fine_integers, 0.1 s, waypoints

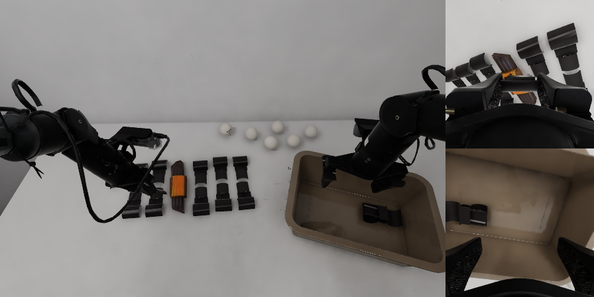R 317 -237 124, 10 1 -99, 13 99 2, 99. L 324 220 108, 12 -30 -95, 36 90 -24, 42. Camera 17 31 586, 66 1 -75, 0 -100 -2
31677,-23696,12386,1948,30345,241,9886,32356,21961,10818,5128,28923,-4065,4185

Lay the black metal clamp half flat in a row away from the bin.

30070,-28291,11732,3267,29928,-977,9944,32961,27529,10864,2093,29807,-2095,3174
